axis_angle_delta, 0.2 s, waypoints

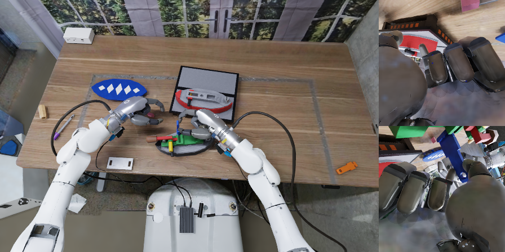R 462 37 131, -3 87 -49, -100 -4 -1, 16, tips -63 -151 225, -63 -177 225, -31 -144 132, -12 -150 119, 3 -158 114. L 522 112 96, -3 -68 -74, 100 -6 2, 32, tips -68 144 222, -67 186 222, -29 146 128, -12 151 120, 5 160 111. Camera 121 -9 855, 42 1 -91, 0 -100 -2

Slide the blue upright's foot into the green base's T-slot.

right position: -0.2 -0.1 -0.3; rotation: -0.77 0.64 0.06 0.5; gripper: 0.0; index: 0.0 0.0 0.0; ring: 0.0 0.0 0.0
left position: 0.0 0.0 0.0; rotation: -0.07 0.97 -0.24 0.1; gripper: 3.0; thumb: 0.0 -0.1 0.0; index: 0.0 0.0 0.0; ring: 0.0 0.0 0.0
